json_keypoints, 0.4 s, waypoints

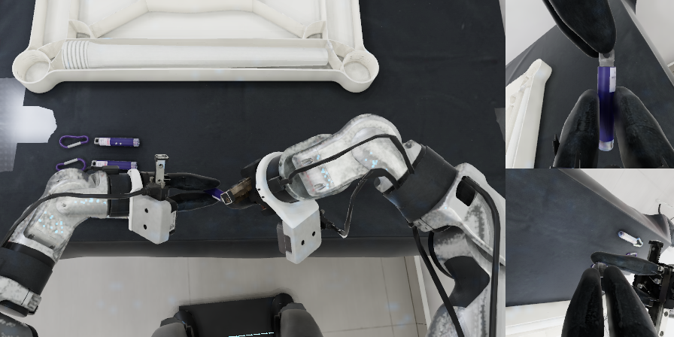R 270 -12 136, 4 54 -84, -49 75 46, 3. L 285 20 111, 2 -93 -37, -81 20 -55, 12. Camera 149 -8 719, 26 -5 -96, -11 -99 3
{"right": {"points": [265.4, -76.8, 236.6, 275.7, -20.6, 130.5, 264.6, -3.5, 140.9]}, "left": {"points": [282.5, 131.2, 155.2, 272.2, 22.7, 102.4, 297.9, 16.5, 119.8]}}

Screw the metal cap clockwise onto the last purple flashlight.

{"right": {"points": [262.2, -81.4, 240.6, 271.4, -23.4, 135.5, 261.8, -8.5, 144.8]}, "left": {"points": [283.0, 131.7, 154.8, 277.0, 21.5, 106.7, 293.1, 17.5, 117.8]}}
